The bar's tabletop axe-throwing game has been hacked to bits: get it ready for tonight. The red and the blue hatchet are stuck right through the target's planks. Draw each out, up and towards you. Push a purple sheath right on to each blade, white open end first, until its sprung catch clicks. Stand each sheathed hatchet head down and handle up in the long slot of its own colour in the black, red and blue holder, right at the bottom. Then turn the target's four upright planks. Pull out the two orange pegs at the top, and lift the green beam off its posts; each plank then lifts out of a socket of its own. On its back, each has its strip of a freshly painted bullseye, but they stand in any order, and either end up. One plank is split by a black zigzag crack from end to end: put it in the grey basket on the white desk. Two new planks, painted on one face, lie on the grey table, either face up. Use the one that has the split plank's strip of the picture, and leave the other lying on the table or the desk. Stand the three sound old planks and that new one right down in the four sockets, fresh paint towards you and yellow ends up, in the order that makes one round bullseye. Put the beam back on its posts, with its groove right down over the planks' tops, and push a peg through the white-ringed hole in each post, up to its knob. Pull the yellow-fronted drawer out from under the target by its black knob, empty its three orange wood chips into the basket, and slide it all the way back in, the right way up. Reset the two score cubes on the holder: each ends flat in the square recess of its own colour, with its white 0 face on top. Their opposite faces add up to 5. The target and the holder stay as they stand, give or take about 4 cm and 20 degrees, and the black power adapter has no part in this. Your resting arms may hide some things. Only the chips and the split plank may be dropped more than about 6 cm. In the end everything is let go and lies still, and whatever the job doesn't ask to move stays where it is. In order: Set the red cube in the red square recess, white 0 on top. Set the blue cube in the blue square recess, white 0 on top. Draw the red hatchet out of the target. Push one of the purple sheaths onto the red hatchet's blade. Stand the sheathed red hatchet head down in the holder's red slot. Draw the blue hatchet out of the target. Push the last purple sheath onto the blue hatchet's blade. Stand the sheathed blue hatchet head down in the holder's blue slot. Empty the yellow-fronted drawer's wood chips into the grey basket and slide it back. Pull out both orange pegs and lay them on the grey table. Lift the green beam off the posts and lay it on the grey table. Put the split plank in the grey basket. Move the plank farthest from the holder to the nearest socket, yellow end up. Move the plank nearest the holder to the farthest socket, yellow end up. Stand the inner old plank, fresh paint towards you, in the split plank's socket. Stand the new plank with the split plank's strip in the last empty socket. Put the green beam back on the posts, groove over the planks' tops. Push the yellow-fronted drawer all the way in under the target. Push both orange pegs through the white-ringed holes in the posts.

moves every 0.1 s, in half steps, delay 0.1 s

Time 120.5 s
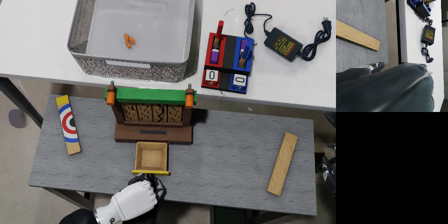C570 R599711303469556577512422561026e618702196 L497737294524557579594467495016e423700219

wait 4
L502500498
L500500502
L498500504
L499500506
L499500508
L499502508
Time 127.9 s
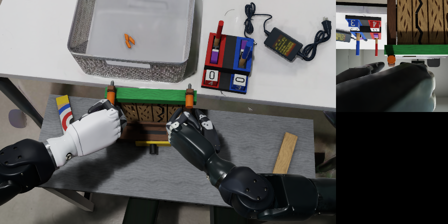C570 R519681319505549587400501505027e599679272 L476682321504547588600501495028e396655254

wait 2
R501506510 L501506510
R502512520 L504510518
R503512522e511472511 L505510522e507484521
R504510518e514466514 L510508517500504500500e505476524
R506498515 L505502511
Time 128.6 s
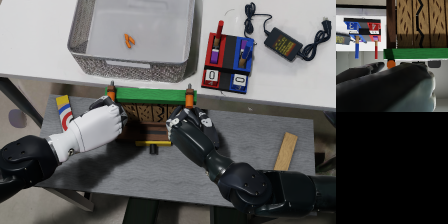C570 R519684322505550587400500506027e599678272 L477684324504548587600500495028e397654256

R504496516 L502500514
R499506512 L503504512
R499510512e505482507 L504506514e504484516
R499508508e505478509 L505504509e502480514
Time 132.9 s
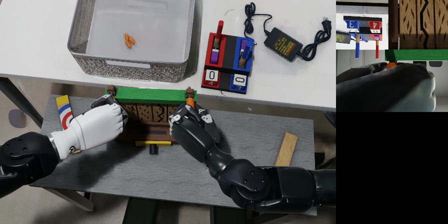C570 R520685324507548587400501507015e600673275 L477685324505548587600500494015e396649258

R491498479e498494504 L498504484
R491498479 L498502484
R491498479 L498502484
R491498479 L498500486
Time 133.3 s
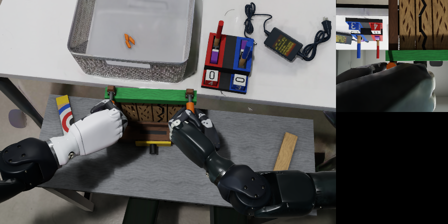C570 R520685321507548587400500508015e600673275 L477684321505548587600501494015e396648257

R492496481 L498500486
R492494481 L498502486
R492496485 L497502490
R493496491 L498502496
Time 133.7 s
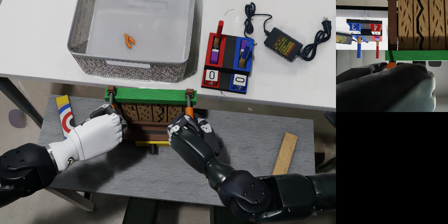C570 R518684318505548587400500506015e600673275 L477684319506548587600501493015e395648256

R498498496
hold
hold
hold
hold
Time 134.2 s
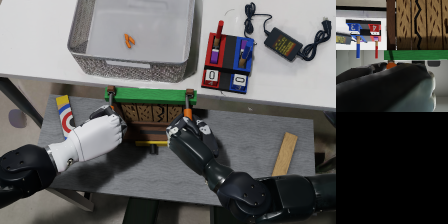C570 R518684318505548587400500506015e599673275 L477684319505548588600501494015e395648256

hold
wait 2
R502508482 L498506480
R502514462 L496510462
R505546459 L489542461
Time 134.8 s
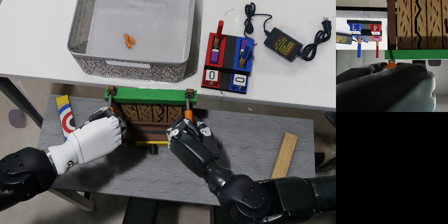C570 R519685315506548588400500507015e600676273 L477685316505547588600500494015e394649254

R512572466496498502490 L485572472496502500492
R530600468494498503490 L477598478492502501492
R545610469494500501490 L478602482494502499492
R566622476492504497490 L475610489
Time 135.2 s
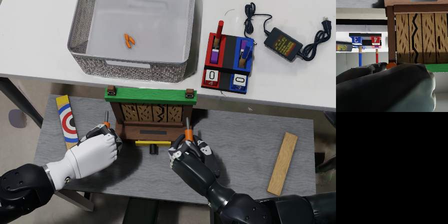C570 R521699308502547588400498503015e604684265 L472699313506546588600501493015e394655249

R579624483494504497490 L473616491
R582622498496506496490e550542410 L469616496e520572463
R582622509493508495490e536544413 L468612500498498500492e524576461
R563614505491506495490 L470600498496494500492
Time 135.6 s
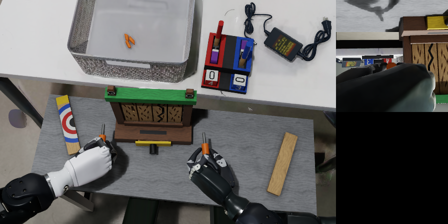C570 R533719309503548588400498505015e611692251 L466720313506547588600501493015e396666244

R540602495494502497490 L479588490494496499492
R519572494e492538451 L493564491
R507552495e486540451 L499552494496500500492e523544477
R499548488 L504540496e523542475
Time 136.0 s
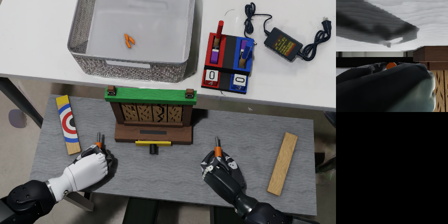C570 R540732310505548587400499507015e612698243 L463733312504548588600502494015e400675240

R494546485 L504536496
R497530492 L502528496
R496518496498498498490e486524469 L502518496
R496508496e491520471 L504506500e509514487
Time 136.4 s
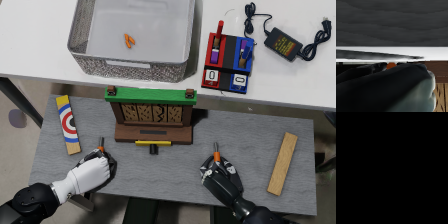C570 R540738310506549587400501506015e610702238 L463739312504549587600502495015e403680237

R495512489 L504502500e507512487
R493510489 L504502498
R496502496 L502502496
R498500498 L502502498
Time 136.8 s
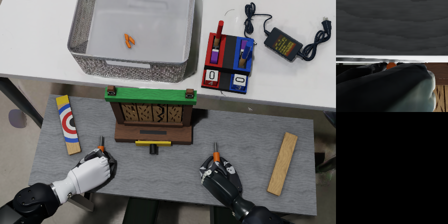C570 R539740309506551586400501507015e609704236 L463738312504549587600501495015e404681236

R498500498 L504502498
hold
hold
hold
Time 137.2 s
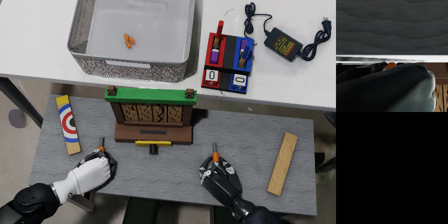C570 R539739308505551586400501506015e609704236 L464739312504549587600501495015e404681236

hold
R498498498500500502518 L502498500500500500520
R498498498500500502518 L502498500500500500520
R498500498500500500513 L502498500500500500512
Re497506490
R502488482e505506475 L496488480
